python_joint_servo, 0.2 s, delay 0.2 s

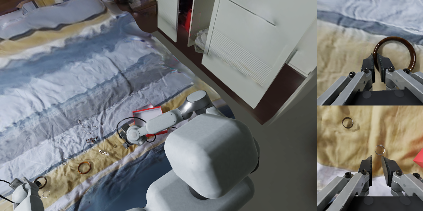R joints 3 71 -68 87 126 -21 62, 488 47 39, 30 8 -95, 25 -97 0, 19. L joints 15 -27 42 -59 -99 30 -14, 563 611 28, 44 17 -88, 35 -94 0, 7. Camera -45 176 1228, 47 -32 -82, -56 -83 0
right.servo_j([0.059, 1.247, -1.193, 1.523, 2.206, -0.363, 1.084])
right.gripper.move(0.019)
left.servo_j([0.258, -0.463, 0.726, -1.025, -1.724, 0.528, -0.237])
left.gripper.move(0.007)

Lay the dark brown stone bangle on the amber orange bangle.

right.servo_j([0.059, 1.247, -1.192, 1.525, 2.203, -0.357, 1.079])
left.gripper.move(0.000)
